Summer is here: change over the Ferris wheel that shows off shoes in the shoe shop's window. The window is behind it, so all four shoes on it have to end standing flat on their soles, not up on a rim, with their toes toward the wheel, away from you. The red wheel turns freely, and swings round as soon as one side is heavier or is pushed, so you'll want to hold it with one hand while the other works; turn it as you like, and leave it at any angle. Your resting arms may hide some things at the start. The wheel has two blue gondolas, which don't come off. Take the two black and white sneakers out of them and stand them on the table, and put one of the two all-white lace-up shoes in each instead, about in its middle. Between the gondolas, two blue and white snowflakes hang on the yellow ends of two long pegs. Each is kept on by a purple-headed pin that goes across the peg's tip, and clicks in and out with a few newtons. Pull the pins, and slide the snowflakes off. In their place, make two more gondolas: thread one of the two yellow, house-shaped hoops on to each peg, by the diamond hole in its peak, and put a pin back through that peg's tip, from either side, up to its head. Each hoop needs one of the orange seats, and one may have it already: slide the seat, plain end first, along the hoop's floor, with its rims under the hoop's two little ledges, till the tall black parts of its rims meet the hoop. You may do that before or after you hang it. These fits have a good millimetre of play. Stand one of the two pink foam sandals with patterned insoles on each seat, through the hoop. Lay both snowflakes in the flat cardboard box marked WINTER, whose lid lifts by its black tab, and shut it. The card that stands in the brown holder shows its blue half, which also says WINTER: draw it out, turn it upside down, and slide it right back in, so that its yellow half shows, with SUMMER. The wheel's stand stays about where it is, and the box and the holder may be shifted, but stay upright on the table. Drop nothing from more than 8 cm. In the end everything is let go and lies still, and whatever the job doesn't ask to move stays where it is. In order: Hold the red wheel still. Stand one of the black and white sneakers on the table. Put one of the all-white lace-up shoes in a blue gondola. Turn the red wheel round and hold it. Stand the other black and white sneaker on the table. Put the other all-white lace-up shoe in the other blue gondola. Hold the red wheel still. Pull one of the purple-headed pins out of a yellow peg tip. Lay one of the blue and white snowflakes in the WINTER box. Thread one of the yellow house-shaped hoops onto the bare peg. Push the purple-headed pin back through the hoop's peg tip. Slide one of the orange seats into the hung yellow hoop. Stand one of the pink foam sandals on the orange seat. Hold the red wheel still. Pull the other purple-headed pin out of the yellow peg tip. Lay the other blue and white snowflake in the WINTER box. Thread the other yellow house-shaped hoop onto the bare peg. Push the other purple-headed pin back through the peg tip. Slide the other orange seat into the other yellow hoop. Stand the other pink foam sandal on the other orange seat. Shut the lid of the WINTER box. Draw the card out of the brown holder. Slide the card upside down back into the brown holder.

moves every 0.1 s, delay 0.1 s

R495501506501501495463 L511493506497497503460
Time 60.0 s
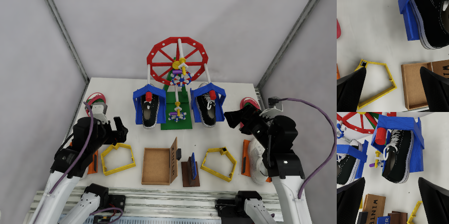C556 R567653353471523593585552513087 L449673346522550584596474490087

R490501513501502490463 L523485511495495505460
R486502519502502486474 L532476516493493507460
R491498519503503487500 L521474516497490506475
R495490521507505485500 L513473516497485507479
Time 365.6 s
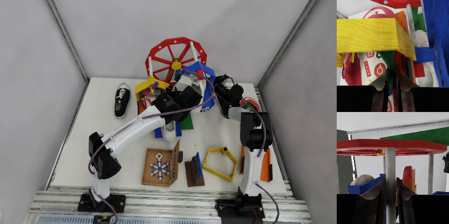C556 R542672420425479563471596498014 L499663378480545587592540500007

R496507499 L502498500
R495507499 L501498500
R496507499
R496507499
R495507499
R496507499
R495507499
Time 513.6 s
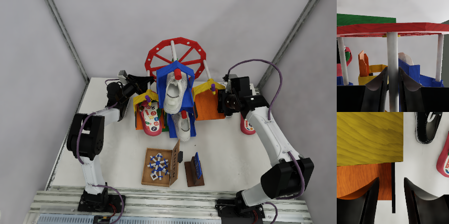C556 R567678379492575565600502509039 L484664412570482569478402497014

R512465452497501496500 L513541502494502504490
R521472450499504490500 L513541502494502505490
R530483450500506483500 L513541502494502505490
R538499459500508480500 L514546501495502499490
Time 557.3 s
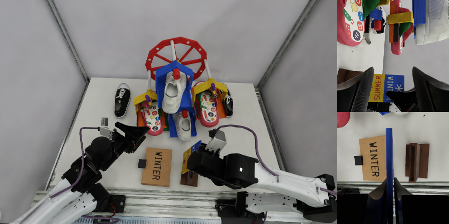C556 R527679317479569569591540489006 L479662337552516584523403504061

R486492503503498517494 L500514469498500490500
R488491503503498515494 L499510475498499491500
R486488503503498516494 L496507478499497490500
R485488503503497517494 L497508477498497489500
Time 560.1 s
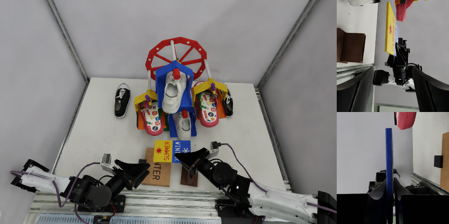C556 R512679322430506571507600498006 L483678308563510577507400507061

R497479498503498507494
R497485498502499505494
R498489499501499503494
R498492499
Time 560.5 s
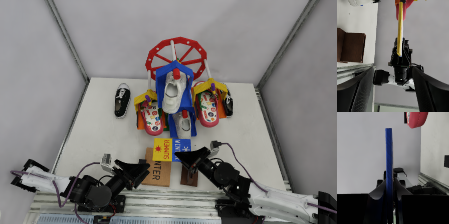C556 R511675322429501571502600500006 L483678308563510577507400507061

R499495500
R499496500
hold
hold
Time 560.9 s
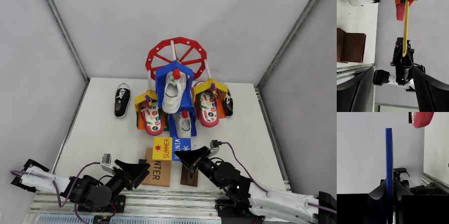C556 R511673322429499571500600501006 L483678308563510577507400507061

R500503500
R500504500
R500503500
R500503500
R500502500
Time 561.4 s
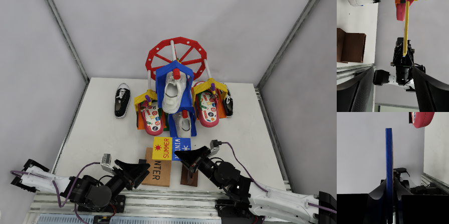C556 R511674322429500571501600500006 L483678308563510577507400507061

hold
hold
hold
hold
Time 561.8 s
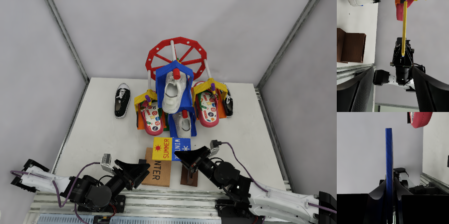C556 R511674322429501571501600500006 L483678308563510577507400507061

L509496504501499498509
L517493508502499496509
L525493511503498496507
L530497511504499496500
L533499507504502496500
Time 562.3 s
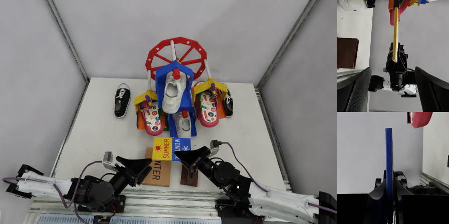C556 R511674322429501571501600500006 L487675312559506580503400505069

L531497507503503495500
L522495505502503494500
L517497506502503495500
L513499506501503496500
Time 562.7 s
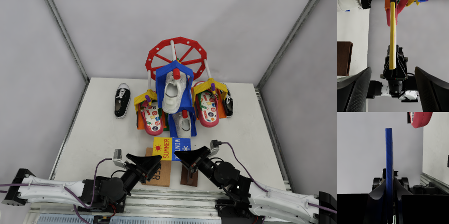C556 R511674322429501571501600500006 L495673314559502580500400503069

L512503508501502498500
L510507505
L509507504501503500500
L507506504500503500500
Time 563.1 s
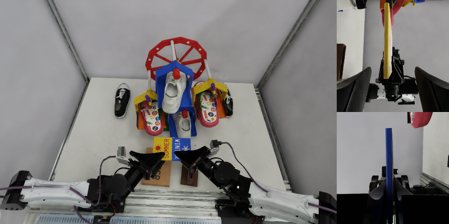C556 R511674322429501571501600500006 L497672317559500581498400502069

L507507506
L508509506
L508507506
L506505504
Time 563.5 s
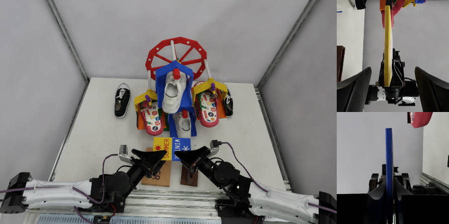C556 R511674322429501571501600500006 L499673319559501581499400502069

L504503501
L503501499500503499500
L502502499
L502502500
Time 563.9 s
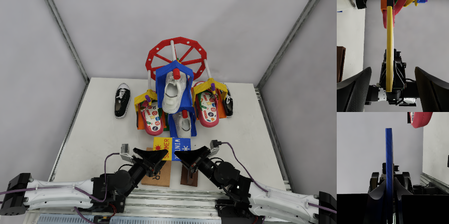C556 R511674322429501571501600500006 L500673319560501580499400502069

L501503500
L501503500
L501504499
L500505500
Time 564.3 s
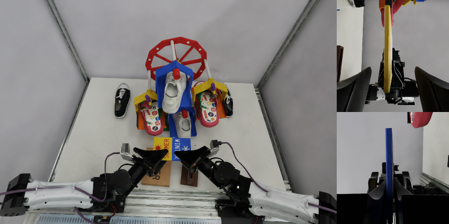C556 R511674322429501571501600500006 L500672319561500579497400502069

L500506500
L499506500
L499505500
L499502500
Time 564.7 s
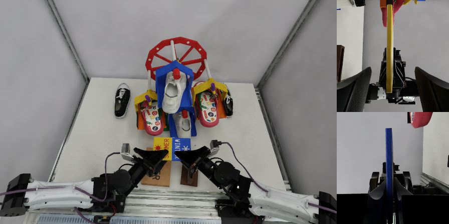C556 R511674322429501571501600500006 L500674319561501579498400502069

hold
hold
L500500500500500500460
L500500500500500500460
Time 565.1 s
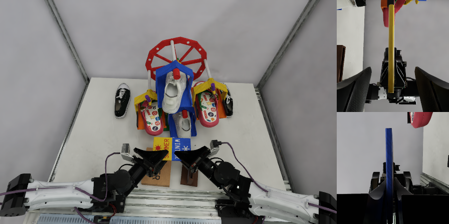C556 R511674322429501571501600500006 L500674319561501579498400502059

L500500500500500500460
L500500500500500500469
L500500500500500500474
L500500500500500500489
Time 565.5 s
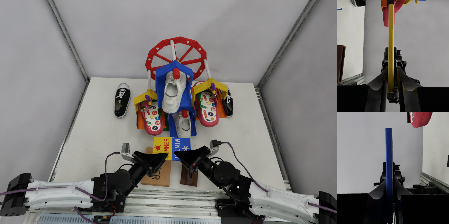C556 R511674322429500571501600500006 L500674319561501579498400502006

L500500500500500500495
L500500500500500500495
L500501500500500500495
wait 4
R500501500501500500535
R500501500501500500534
R500501500501500500529
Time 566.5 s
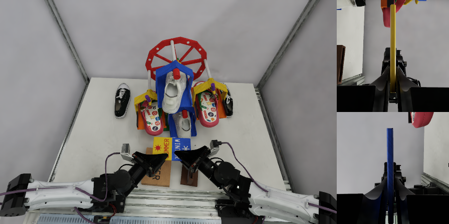C556 R511673322429499571499600500038 L500674319561501579499400502006

R500504500 L500497500
R500505500 L500497500
R500506500 L500497500
R500506500 L500497500
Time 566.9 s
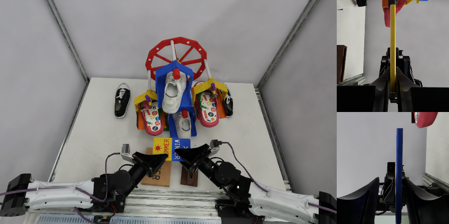C556 R511672322429498571499600501039 L500675319561501579499400502006

R505506496 L500497500
R509505491 L500497500
R519506482 L500498500
R528511477498501496500 L500498500
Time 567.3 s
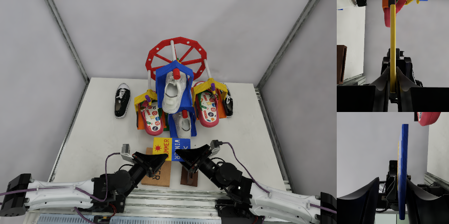C556 R512671319428496569497600503039 L500674319562501578498400502006

R533513480499501492500 L500499501
R533514488500501488500
R531515501503501482500 L499501502501498502495
R528514509505499477500 L499502502501498503495
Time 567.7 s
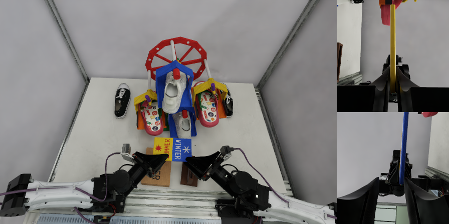C556 R522669312427495568499600506039 L500674319563500578497400502006

R527510515506497473500 L499501502
R526507512507493471500
R522507505507488470500 L501497500
R519511501506485469500 L501495500
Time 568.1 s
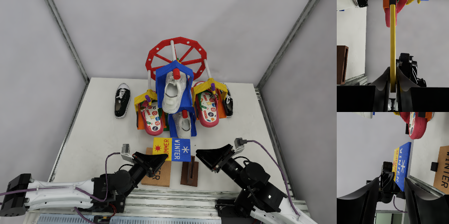C556 R534667321432504574522596515039 L500675319561502579501400502006

R516514499505483469500 L501495499
R516512499505483470500 L501495499
R517509499506483471500 L500494499
R519505499507483472500 L500494500
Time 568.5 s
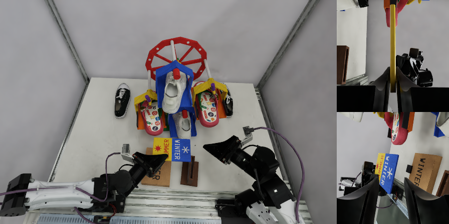C556 R541667326431520570548585523039 L500675319561502579501400502006

R521503501507484473500 L500494500
R522503502507485473500 L500496500
R522503503507486474500 L506497499500501506495
R523504503507487474500 L511499498500502514495
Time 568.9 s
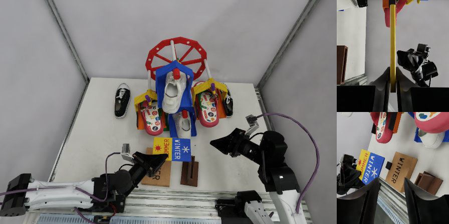C556 R549665331432532566566567535039 L500674319561501579500400502006

R525504504507488474500 L517501497500503522495
R526503505507489475500 L518512497500504529495
R526502505507489475500 L518522495500504535495
R526502505507490475500 L517527494500505537495
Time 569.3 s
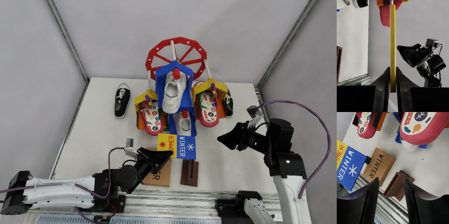C556 R557664336437543564577544546039 L506669320561510579516401501006

R518502500504492482500 L516527493500505538495
R511504495502495489500 L513527494500505538495
R505506492499498495500 L511524494500505537495
R503505492497500498500 L510524494500505537495
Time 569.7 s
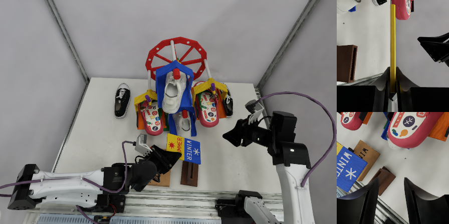C556 R561664338439549562579530554039 L514671319558528576544410500006

R503504493497501499500 L508525493499505537495
R502504493496501500500 L506525493499505537495
R502502494497501501500 L505524493500505537495
R501500496 L503523493500505538495
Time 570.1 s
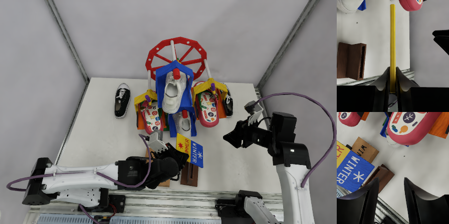C556 R561666337440551561579530553039 L521672318551544574567426498006

R500499497 L502523494500505538495
R499498499 L500522494500504538495
R499498500 L498521495500504539495
R499498500 L496520495501504539495
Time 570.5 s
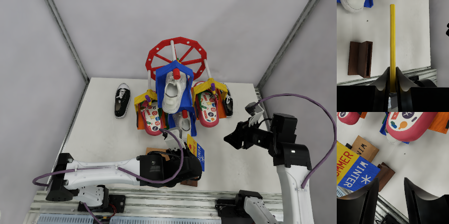C556 R562666336440552561580530552039 L529674317540556572585447494006

R499498500 L494519495501504539495
R498498500 L491518495501504539495
R499498500 L484516497501503532495
R499498500 L482514498502503531495
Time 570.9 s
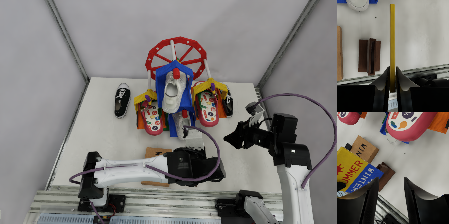C556 R562666336440551561580531552039 L536676316527565571595470491006

L479513498502502529495
L485509498502502527495
L483510498502502523495
L478513499502501520495
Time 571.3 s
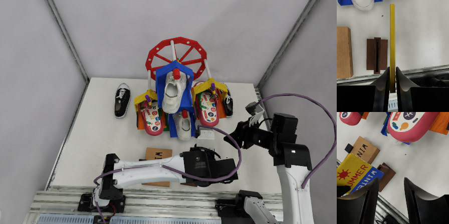C556 R561665336440551561579531553039 L538677315518569570598485489006

L476513500502501516495
L479512501502501513495
L483513501503501511495
L483513501503500511495
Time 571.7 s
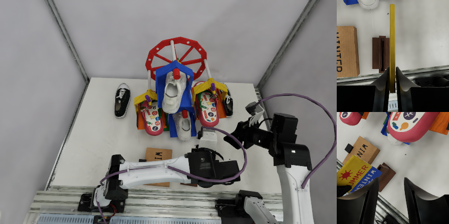C556 R561665336440551561579531553039 L536679315515570570599491488006

L484511501503500510495
L486507501503500509495
L486507501503500509495
L486507501503500509495
L485506501503500509495
L486506502503500508495
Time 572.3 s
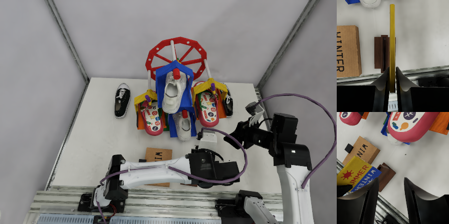C556 R561665336440551561579531553039 L535680314513570570599494488006

L488506502502500507495
L491504503502500505495
L495500502
L498498501
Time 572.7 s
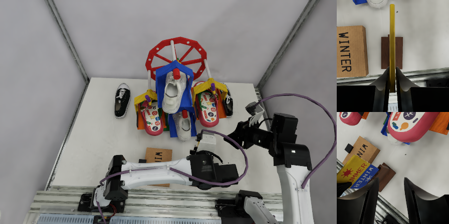C556 R561665336440551561579531553039 L532682315509569571599500488006

L499498501
L500498500
L501498500
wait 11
L501501500
L500505501499500498495
L500505501
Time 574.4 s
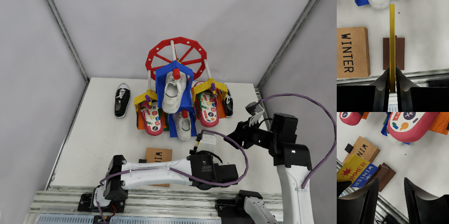C556 R561665336440551561579531553039 L532683315508569572599501487006

L500506501
L501504501498501497495
L501502501498501497495
L500503502
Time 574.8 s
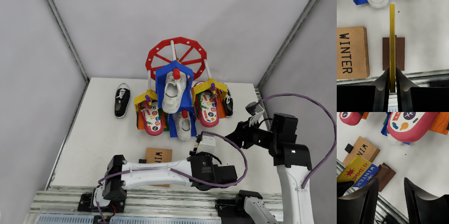C556 R561665336440551561579531553039 L531685315509569572599502486006

L501503503498500497495
L500505504
L500505505499500498495
L500505502501500498495
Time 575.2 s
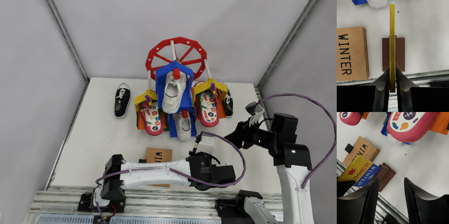C556 R561665336440551561579531553039 L531687316509569572599501486006

L500506499503500497495
L500504497504499497495
L500504498505499497495
L500504497506499497495
